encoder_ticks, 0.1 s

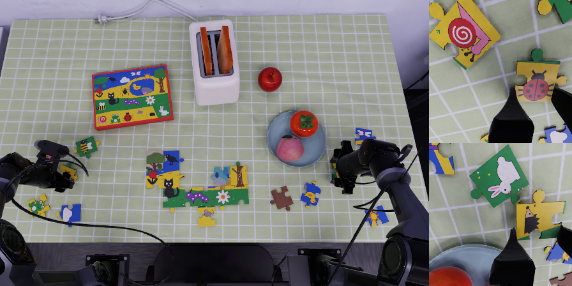R joints -14 97 -51 1 51 83, 263 -362 34, -3 2 -100, -99 12 3, 55. L joints 32 103 -54 -4 44 52, 260 450 10, 0 0 -100, -31 -95 0, 49. Camera 149 -3 848, 25 -1 -97, -2 -100 0
1889,3148,1469,2060,2624,2993,55,2409,3219,1439,2002,2544,2638,49

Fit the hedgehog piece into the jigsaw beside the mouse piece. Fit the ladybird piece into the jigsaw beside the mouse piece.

1986,3058,1565,2055,2599,2782,49,2409,3219,1439,2002,2544,2638,42
